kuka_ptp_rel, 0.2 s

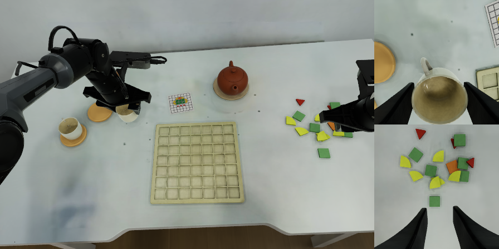R joints 7 85 -50 -1 40 -3, 316 -320 122, 28 -2 -96, -5 -100 0, 31. L joints -5 120 -91 -2 56 -6, 436 184 74, 15 -6 -99, -21 -98 2, 56. Camera 20 -2 630, 54 4 -84, -3 -100 -7

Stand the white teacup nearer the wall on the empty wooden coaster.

L: PTP_REL {A1 5.72, A2 2.42, A3 -4.10, A4 0.16, A5 1.53, A6 -0.77}
L: GRIP(42.9)
